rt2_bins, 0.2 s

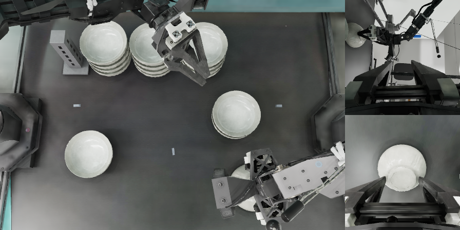R -131 -192 58, 0 1 -100, 99 16 0, 64. L 60 -51 266, -76 -64 -11, -8 -8 99, 37. Camera -162 -4 799, 26 1 -96, 1 -100 -1

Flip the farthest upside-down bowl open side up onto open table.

0 128 127 128 128 128 128 0 128 128 128 128 128 128 105
